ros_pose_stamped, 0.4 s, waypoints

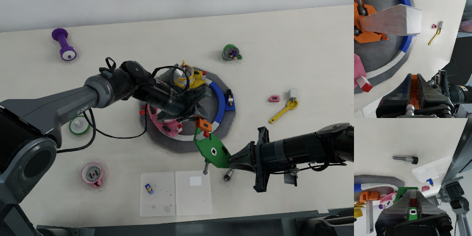R 168 -124 83, 4 76 -65, -92 28 27, 10. L 286 -52 113, -6 -71 -70, 2 -71 71, 12. Camera 2 0 695, 43 2 -90, -4 -100 -4
right_pose: {position: {x: 0.1681, y: -0.1236, z: 0.0831}, orientation: {x: -0.495, y: 0.761, z: 0.337, w: 0.249}}
right_gripper: {position: 0.0100}
left_pose: {position: {x: 0.2858, y: -0.0519, z: 0.1128}, orientation: {x: 0.923, y: -0.001, z: -0.030, w: 0.383}}
left_gripper: {position: 0.0117}

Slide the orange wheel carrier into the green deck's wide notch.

right_pose: {position: {x: 0.1669, y: -0.1236, z: 0.0810}, orientation: {x: -0.492, y: 0.763, z: 0.340, w: 0.245}}
right_gripper: {position: 0.0000}
left_pose: {position: {x: 0.2827, y: -0.0512, z: 0.1185}, orientation: {x: 0.921, y: -0.006, z: -0.023, w: 0.388}}
left_gripper: {position: 0.0000}
